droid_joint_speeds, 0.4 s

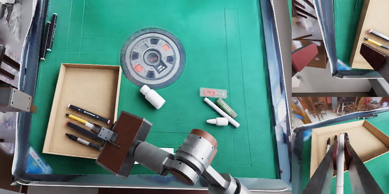R joints 127 -99 -135 -78 37 56 -18, 411 185 104, 34 76 -55, 91 -41 -1, 10. L joints -114 -87 104 -109 -11 132 -19, 467 424 111, 0 1 -100, 0 -100 -1, 84. Camera 350 26 763, 24 3 -97, 2 -100 -2

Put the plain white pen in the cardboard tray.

[0.02, -0.22, -0.22, 0.61, 0.12, -0.48, -0.24, 1.00, 0.00, 0.00, 0.00, 0.00, 0.00, 0.00, 0.00, 0.00]
